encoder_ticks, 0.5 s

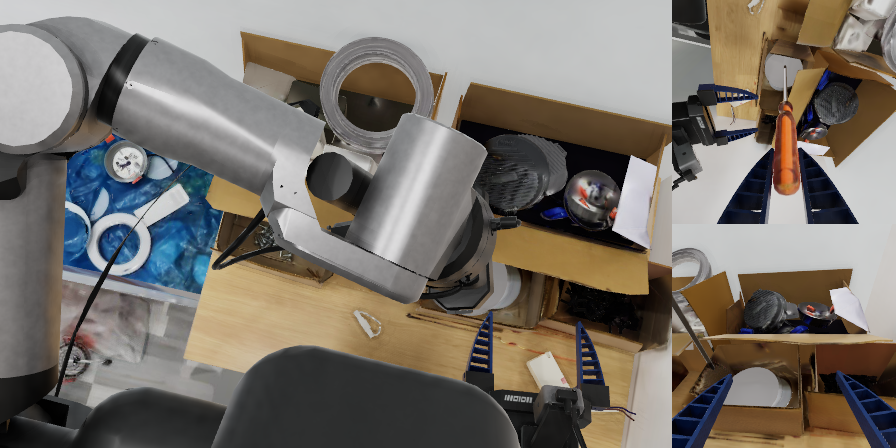R joints 53 -9 10 -120 36 -20 -51, 243 -217 145, 96 13 -26, 12 -99 -5, 102. L joints -111 37 -78 -111 -87 -64 62, 285 -108 317, 13 -29 -95, 96 29 5, 23. Camera 120 -5 1146, 19 4 -98, 23 -97 0
2655,1943,2156,688,2452,1825,1469,102,785,2465,1158,784,1059,1314,2749,23

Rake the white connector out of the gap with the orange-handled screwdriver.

2655,1943,2156,688,2452,1825,1469,102,792,2439,1070,614,817,1324,2569,0
